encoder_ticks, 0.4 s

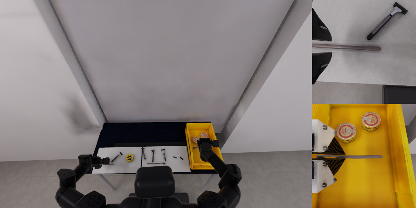R joints -43 -44 60 -68 -153 -25 -53, 586 -411 103, 32 -13 -94, -94 1 -33, 8. L joints -54 61 -98 -59 4 -1 -29, 442 526 61, 28 1 -96, -96 -3 -28, 22. Camera -55 -47 1398, 69 4 -73, 2 -100 -4
1559,1547,2736,1269,305,1767,1450,8,1430,2739,937,1378,2091,2034,1721,22

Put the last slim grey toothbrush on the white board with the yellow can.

1541,1486,2721,1159,308,1729,1388,0,1430,2739,937,1378,2091,2034,1721,23
